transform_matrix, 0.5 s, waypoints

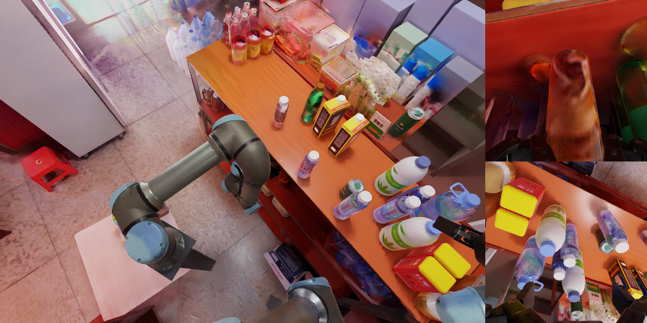R 372 -364 1227, 48 -1 -87, -1 100 -2, 87. L 624 114 538, 60 -42 -68, 57 82 0, 48. Camera 63 12 1793, 36 20 -91, 49 -87 0
right matrix: -0.875 -0.006 0.484 0.372 -0.015 1.000 -0.015 -0.364 -0.484 -0.020 -0.875 1.227; gripper: 0.087
left matrix: -0.554 0.574 0.602 0.624 0.387 0.819 -0.424 0.114 -0.737 -0.002 -0.676 0.538; gripper: 0.048

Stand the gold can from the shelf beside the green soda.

right gripper: 0.088
left matrix: -0.495 0.689 0.529 0.526 0.467 0.724 -0.507 0.225 -0.733 -0.004 -0.681 0.678; gripper: 0.009
